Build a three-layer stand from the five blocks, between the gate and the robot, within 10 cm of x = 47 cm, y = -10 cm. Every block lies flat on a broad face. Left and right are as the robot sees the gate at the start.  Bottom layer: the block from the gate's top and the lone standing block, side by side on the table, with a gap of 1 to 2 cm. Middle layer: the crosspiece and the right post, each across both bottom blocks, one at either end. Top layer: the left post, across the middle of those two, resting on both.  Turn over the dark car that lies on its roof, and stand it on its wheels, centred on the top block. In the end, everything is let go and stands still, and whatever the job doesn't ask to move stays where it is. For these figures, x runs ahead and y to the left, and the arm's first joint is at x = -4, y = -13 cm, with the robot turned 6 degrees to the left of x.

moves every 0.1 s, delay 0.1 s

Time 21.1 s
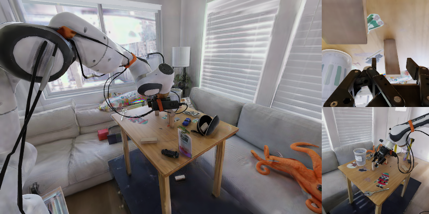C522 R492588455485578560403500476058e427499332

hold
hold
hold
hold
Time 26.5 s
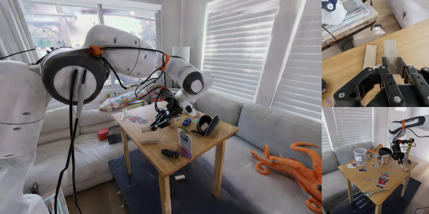C522 R486588395426567490485497599025e447511335

R498499505499508506490
R498499506499507506490
R498498507500506505490
R498498509501504504490
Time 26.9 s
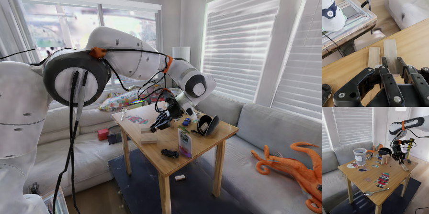C522 R486589393423564491490502599025e448512335

R499498510502503503490
R499497511503503503490
R499497511503503503490
R499498511503503503490
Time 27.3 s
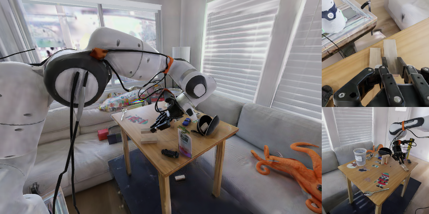C522 R486589393423563492491502600025e448512335

R499499509502502502490
R500499506
R500499503
hold
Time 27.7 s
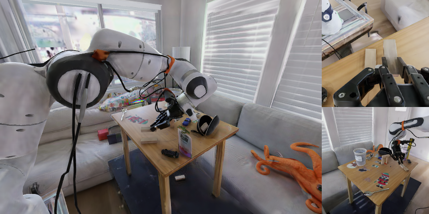C522 R486589395422562494493500600025e449513335

hold
hold
hold
hold
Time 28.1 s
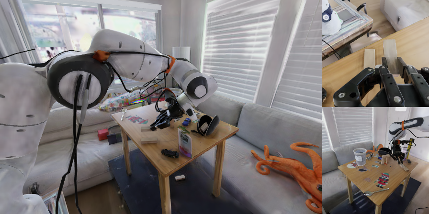C522 R486588395421561495493500600025e449513335

R499505500
R499509499
R500515499
R500518499
R500520499
R500519500
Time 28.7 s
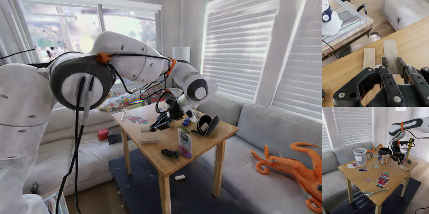C522 R486590396420560494493500600025e450514335

R500518499
R500517499
R500517499
R500516498
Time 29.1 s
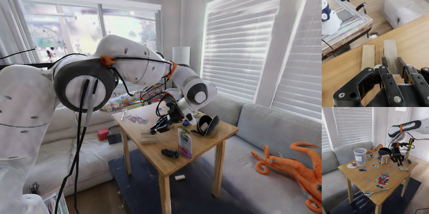C522 R486594396420560495494501600025e451515336

R500513498501499497490
R500511498501499497490
R501509498502499497490
R501508498502499497490
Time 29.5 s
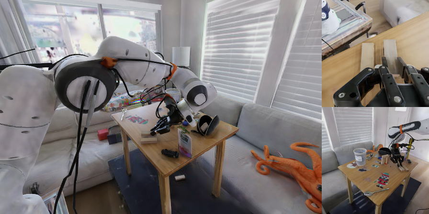C522 R486595396420560495494501600025e451516336

R501507497502499497490
R500507497501499497490
R499506496
R499503496
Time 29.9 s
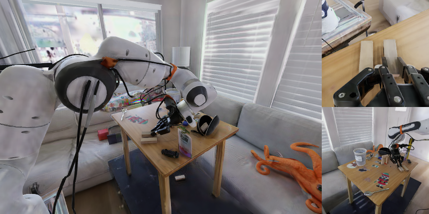C522 R486597396420560496495500600025e451516336

R499501496
R500499496
R500499496
R500499497
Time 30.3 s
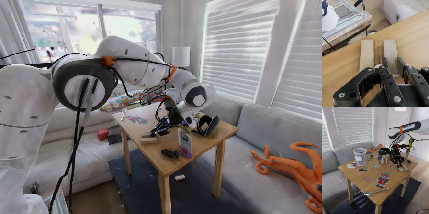C522 R486597396421561496494499600025e451515335

hold
hold
hold
R500501502
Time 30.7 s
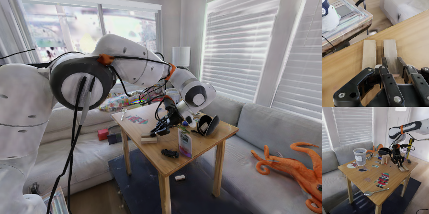C522 R486597395422562495494500600025e450514335

hold
hold
hold
hold
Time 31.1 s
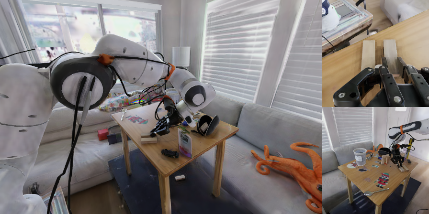C522 R486597395422562495493500600025e450514335

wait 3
R501500501500500501514
hold
hold
R501500501500500501495
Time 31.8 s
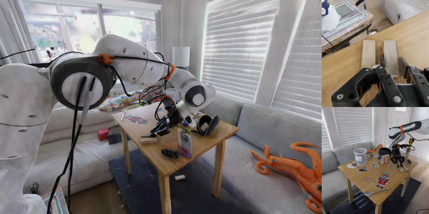C522 R486597395422562495494500600035e450514335

R501500500500500501488
R501500500500500501491
R501500498
R501499497
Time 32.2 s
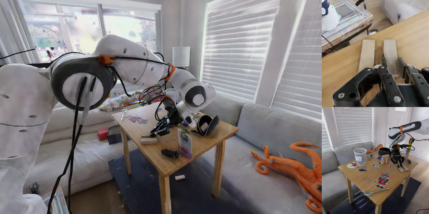C522 R486598395422562495494500600027e450514336

R501498495
R500496494
R500491493
R500487493
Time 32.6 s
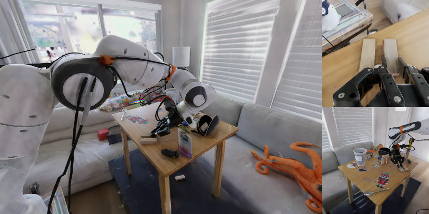C522 R486598395421562495494500600027e450515336

R499479494
R499473495501499500500
R500469497503496499500
R501467499504494498500
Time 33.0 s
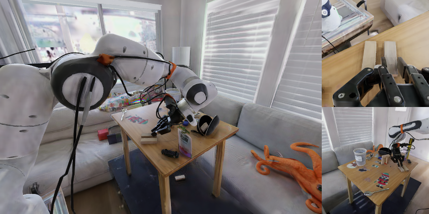C522 R487594395421562494493500600027e450514335

R503467502506488496507
R505469505508483494507
R506471509509479492510
R508473511510477491505
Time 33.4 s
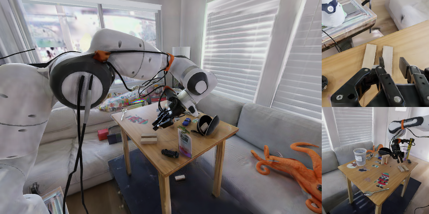C522 R489586396425566491482494598034e449514336

R509474512511476491509
R511474512511476492505
R512475512511476492508
R514476512511476493505
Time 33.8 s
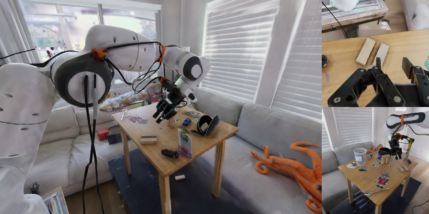C522 R491578400436574482459486590044e447514339

R514477513512476493510
R514478513512476493505
R514479513511476492511
R514479514511476492506
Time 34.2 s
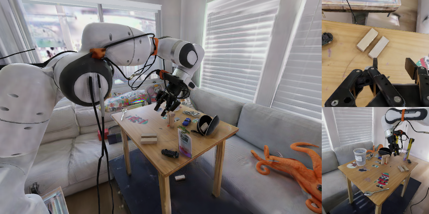C522 R495572404447582478438480576054e446514342

R514483515511476492506
R514488516512475492500
R515495516513475491500
R515500516513476491500
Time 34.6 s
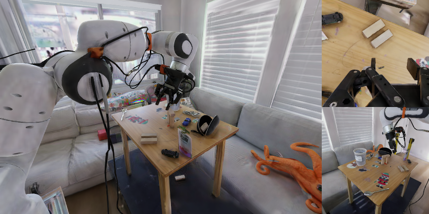C522 R499567408460588476420479556060e445514343

R514502514512476490500
R511503511512476490500
R509503510511475490500
R507503508511475490500
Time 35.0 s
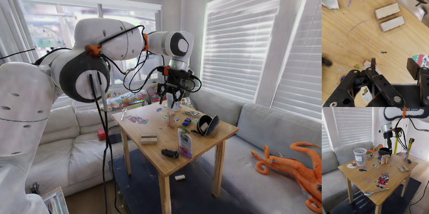C522 R505568414473594481408480533060e443512343

R507503507511475490500
R507503505511475490500
R503502500508482492500
R502502498507484493500
